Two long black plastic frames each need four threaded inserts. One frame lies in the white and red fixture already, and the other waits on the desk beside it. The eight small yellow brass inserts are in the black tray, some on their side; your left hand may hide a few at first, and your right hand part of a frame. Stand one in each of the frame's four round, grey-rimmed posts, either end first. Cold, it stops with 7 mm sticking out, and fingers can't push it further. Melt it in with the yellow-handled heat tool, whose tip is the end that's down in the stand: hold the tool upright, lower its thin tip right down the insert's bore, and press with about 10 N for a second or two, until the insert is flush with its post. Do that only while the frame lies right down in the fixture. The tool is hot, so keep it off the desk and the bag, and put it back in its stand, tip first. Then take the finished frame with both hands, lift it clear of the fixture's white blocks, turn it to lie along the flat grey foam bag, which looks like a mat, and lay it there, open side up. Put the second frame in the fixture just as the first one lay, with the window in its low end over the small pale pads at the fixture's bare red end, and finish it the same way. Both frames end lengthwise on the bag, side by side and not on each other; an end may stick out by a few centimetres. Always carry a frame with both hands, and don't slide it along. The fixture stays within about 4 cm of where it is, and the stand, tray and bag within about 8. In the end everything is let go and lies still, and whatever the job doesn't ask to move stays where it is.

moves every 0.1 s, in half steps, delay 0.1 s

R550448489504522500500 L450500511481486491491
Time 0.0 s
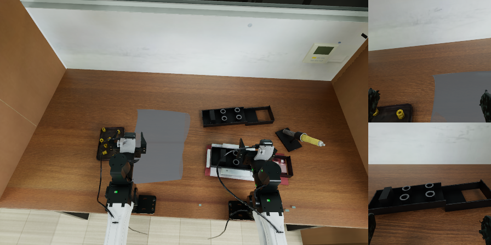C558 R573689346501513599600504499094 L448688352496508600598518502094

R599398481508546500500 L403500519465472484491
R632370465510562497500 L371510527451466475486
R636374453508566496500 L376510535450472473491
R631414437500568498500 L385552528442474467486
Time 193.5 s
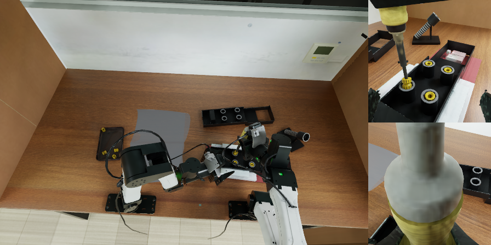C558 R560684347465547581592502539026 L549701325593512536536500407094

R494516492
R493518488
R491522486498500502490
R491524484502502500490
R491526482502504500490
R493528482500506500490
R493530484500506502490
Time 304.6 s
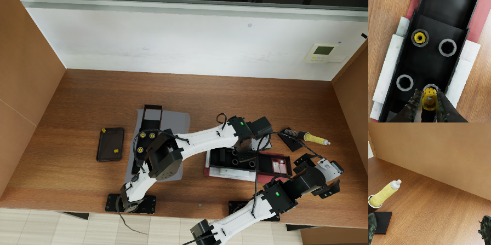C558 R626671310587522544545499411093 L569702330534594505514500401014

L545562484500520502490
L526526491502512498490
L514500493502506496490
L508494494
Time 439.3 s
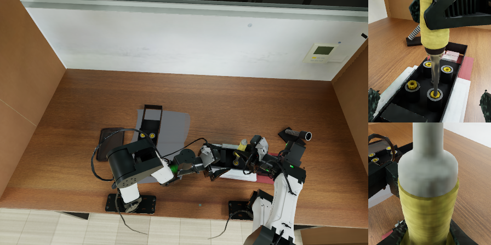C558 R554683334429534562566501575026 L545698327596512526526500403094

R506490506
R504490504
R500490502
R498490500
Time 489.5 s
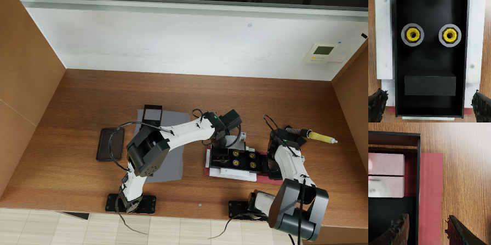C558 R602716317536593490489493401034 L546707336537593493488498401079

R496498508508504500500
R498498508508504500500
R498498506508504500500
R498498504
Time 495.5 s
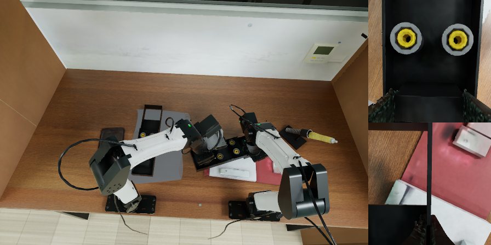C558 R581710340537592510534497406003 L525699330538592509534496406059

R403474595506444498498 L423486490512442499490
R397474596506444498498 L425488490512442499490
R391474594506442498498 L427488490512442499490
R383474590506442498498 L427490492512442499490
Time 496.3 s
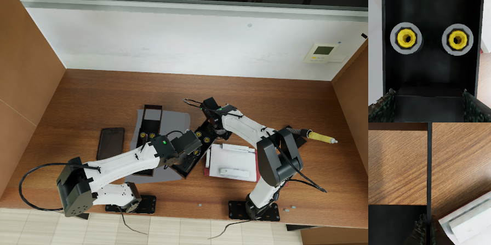C558 R541709368524592532584498445003 L503699326524591533584497446059

R364474577506444496498 L434494503514444501490
R360474573506444498498 L436494507514444503490
R359474570506444498498 L438494507512446503490
R377486557506452498498 L446502509512454503490
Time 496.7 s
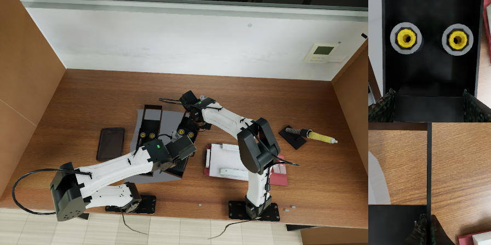C558 R518708379513591539596498474003 L494699327512591541597498475059

R394494548506460498498 L452510509512460501490
R436516531504474498498 L464530506510476501490
R463530526506484498498 L474542505508486504490
R485540517504492500498 L482552505508494504490
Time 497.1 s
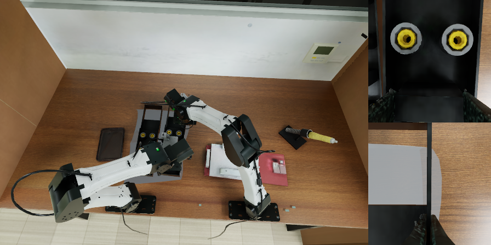C558 R504713383506591541600497491003 L489705328506590544600498492059

R497550512 L486556503506498506490
R504538506 L490540499502502506490
R504520504 L490518497502502506490
R506500506 L490502499502502506490
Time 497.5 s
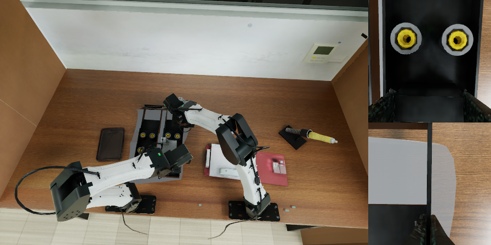C558 R503720384505591542600498492003 L489712328505589545600498493059

R506496508 L490498501504502506490
R506496508 L490498501504502506490
R506496506 L490498501504502506490
R504496506 L488498501504502506490
R506496506 L490498501504502504490
R506496506 L492498502
R506496506 L494498502
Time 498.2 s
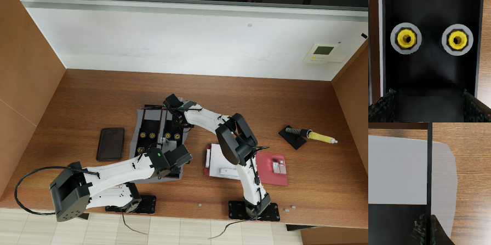C558 R502720384504591542600499492003 L488712328505589545600498493059

R506496508 L496496502
R506496508 L496496502
R506496508 L496496502
R506496508 L498498502
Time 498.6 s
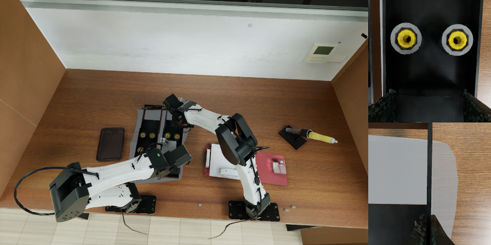C558 R502720384504591541600499492003 L488712328505589546600499492059

R506496506 L498498502
R506496508
R506496506
R506496506
R504514508 L496514504
R503530510 L494530506
R502540508 L494540504
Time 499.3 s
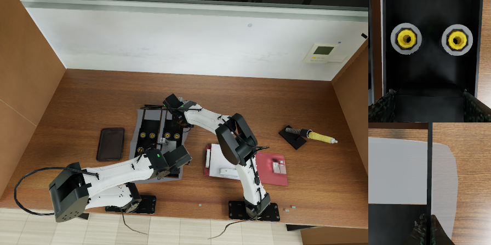C558 R502719385504590543600499492003 L488712329505588548600499492059

R504552500 L498544496
R506552496 L500542492492500502490
R510554491 L499542490490502501490
R512544491496500496498 L499532490490502501490
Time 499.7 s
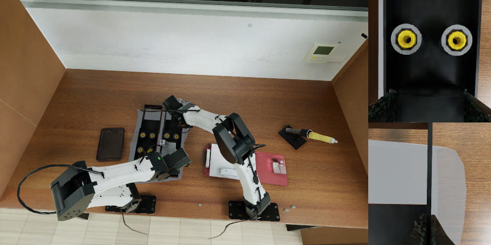C558 R501724386503590544600500493003 L487718330504586551600500493059

R511534489496500496498 L501522488490502501490
R511528489496500496498 L501516488490502501490
R511528489496500496498 L501516490490502501490
R514528491496500494532 L499516490490500501521
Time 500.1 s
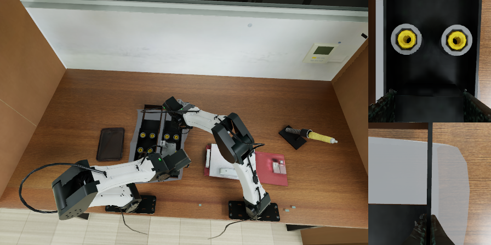C558 R501725386503590544600500493003 L487719330504586551600500493059

R512528491496500494532 L501516490490500501521
R505524488494502498520 L503514490490500499517
R485518479492502506500 L514504495493498490500
R483518479492502508500 L514500495495498488500
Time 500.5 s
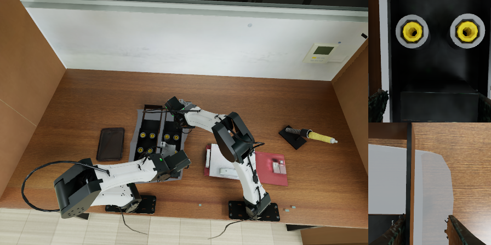C558 R505726388508589546600494493034 L485721329500588548599505491078

R485516479492502506500 L512498497497498490500
R487516481492502506500 L508498500498496492500
R489514483492500506500 L506496502500496494500
R489514485494498504500 L504496502
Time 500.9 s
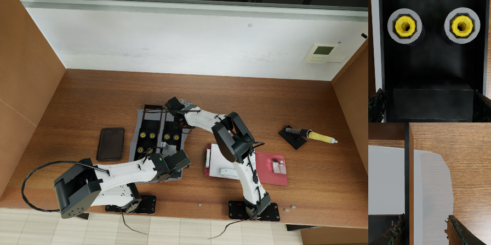C558 R505726388508589546599496490034 L486721328502589546600502491078

R489514485494498502500 L504496502
R491492484494496502500 L504478502
R491472486494496502500 L502460502
R487452489494496502500 L506442504
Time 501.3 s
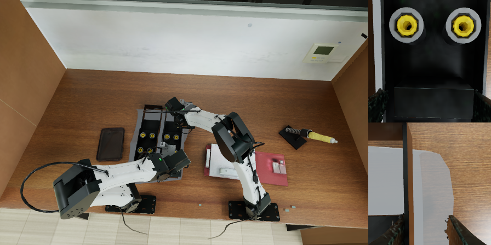C558 R505726388508589545599496489034 L485720327501589545600503492078

R485432491496494504500 L517432511504500494500
R484414503502496506500 L515434511504500496500
R483394515508498508500 L510438507
R479376525515498509500 L510438507
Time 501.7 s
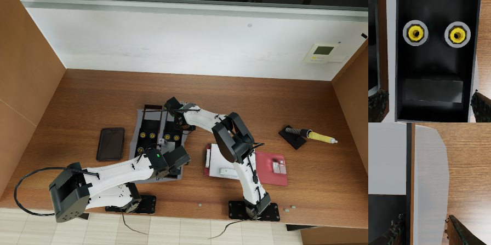C558 R506725382511593535599492492034 L486711328501589545600502492078

R478364533521498513500 L510436507504502496500
R478358533523498513500 L513436509504502496500
R478350531523498513500 L510436507504502496500
R493352512523498515500 L493438490
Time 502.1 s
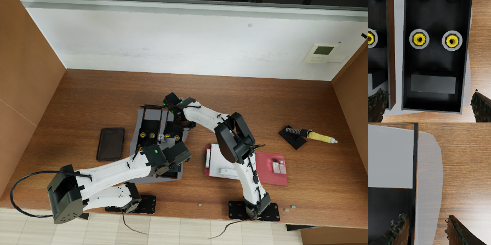C558 R506717382512593534599491492034 L486703328502589545600502492078

R506356494523498515500 L477436473
R521360473521498511500 L470434462506502496500
R530374458517500509500 L472432459508500494500
R534388454514500507500 L470434460508498494500
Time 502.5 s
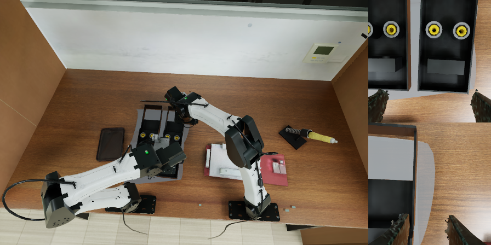C558 R508705379508592537600494492034 L480696322501590543600503491078

R538392454514500507500 L468434462508496494500
R525410475514500507500 L483450481508496494500
R510426493516500507500 L498466498510496493500
R502444504514500505500 L504480508508498498500
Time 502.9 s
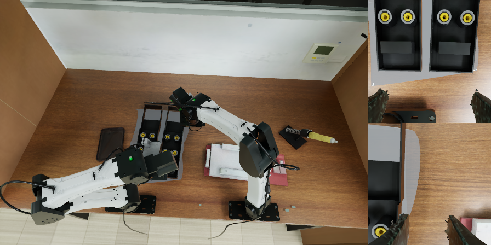C558 R513697371508592538600495493034 L475689315504590544600500492078

R502452504512500503500 L502484506506500500500
R502450506512502505500 L502484506506500502500
R502450508512502505500 L502484506506502502500
R502452508514502505500 L502488506
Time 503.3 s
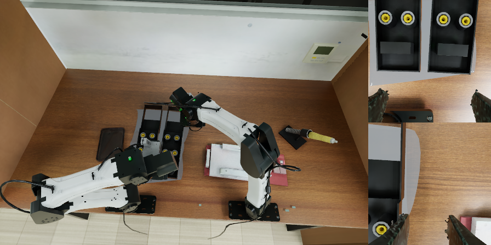C558 R513696371507592538600495493034 L475687316504589546600499493078

R500458508512500503500 L500494504
R500472508508500502500
R498488508
R498494506
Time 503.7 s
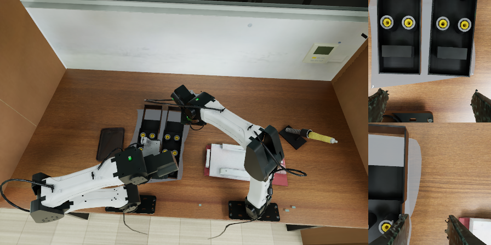C558 R513691371506590542600497492034 L475687316504588547600499493078

R498496506
R498498504
hold
R500504500
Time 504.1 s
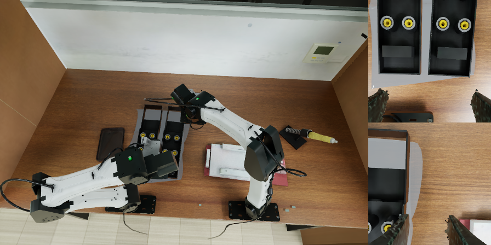C558 R513690372505590543600498492034 L475686316504588547600499493078

R500506500
R500506500
R500506500
R500506500
R500506500
R500506500
R500504500
R500504500
R500504500
R500504500
R500504500
R500504500
R500504500
R500504500
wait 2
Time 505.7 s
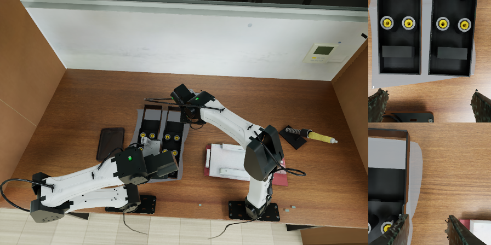C558 R513690372506590543600497492034 L475686316504588547600500492078

done
